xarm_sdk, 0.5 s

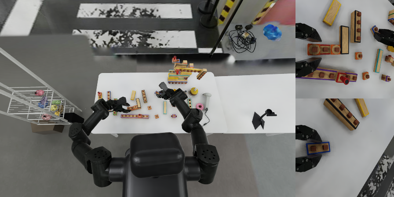R 614 -87 23, 42 42 -81, 71 -70 0, 33. L 465 193 51, 13 -58 -81, -98 -22 0, 42. Camera 47 22 1337, 37 0 -93, -2 -100 -1
right.set_servo_cartesian([614.2, -87.3, 22.6, 179.7, -36.0, 45.5])
right.set_gripper_position(260)
left.set_servo_cartesian([464.6, 192.6, 51.2, 179.9, -36.3, -77.4])
left.set_gripper_position(340)

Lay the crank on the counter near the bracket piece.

right.set_servo_cartesian([581.7, -113.9, 50.6, 180.0, -36.1, 42.4])
right.set_gripper_position(0)
left.set_servo_cartesian([452.0, 198.4, 74.1, 179.3, -38.5, -79.1])
left.set_gripper_position(399)
